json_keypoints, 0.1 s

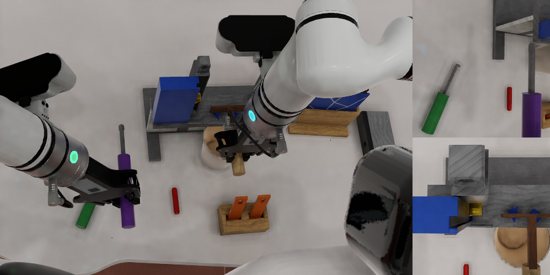R 278 -2 132, 4 0 -100, 5 -100 0, 16. L 214 163 137, -1 -50 -87, 4 -87 50, 17. Camera -2 201 860, 38 -20 -90, -8 -98 18
{"right": {"points": [273.9, -2.3, 251.6, 277.4, 15.9, 131.6, 279.3, -20.3, 131.7]}, "left": {"points": [215.8, 222.4, 241.4, 215.1, 146.6, 146.6, 213.5, 178.5, 128.2]}}

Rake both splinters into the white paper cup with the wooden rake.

{"right": {"points": [293.4, -0.9, 243.0, 298.0, 9.3, 123.1, 298.8, -10.7, 123.1]}, "left": {"points": [215.7, 222.3, 241.4, 214.6, 153.7, 142.4, 213.7, 171.1, 132.5]}}
